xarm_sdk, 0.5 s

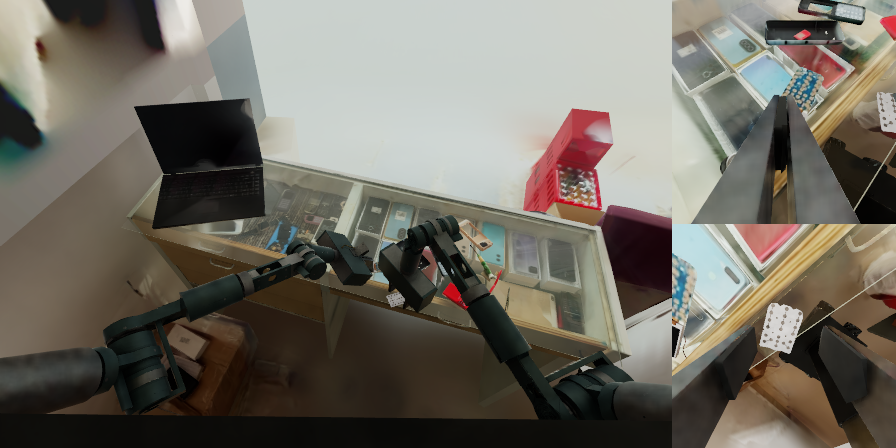R 499 -154 37, 5 -3 -100, -83 -56 -3, 51. L 606 -73 39, 34 -62 -70, -87 -49 0, 0. Base. Camera 108 2 832, 63 2 -78, 1 -100 -1
right.set_servo_cartesian([499.1, -153.8, 37.4, -178.5, -3.1, -55.7])
right.set_gripper_position(542)
left.set_servo_cartesian([606.3, -72.8, 39.1, 179.8, -45.3, -60.7])
left.set_gripper_position(0)
base.move(0.0, 0.0, 0.0)

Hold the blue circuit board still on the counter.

right.set_servo_cartesian([502.6, -153.4, 23.3, -180.0, -0.3, -72.1])
right.set_gripper_position(535)
left.set_servo_cartesian([610.1, -71.3, 31.7, 179.7, -43.1, -62.4])
base.move(-0.2, 0.0, 0.0)
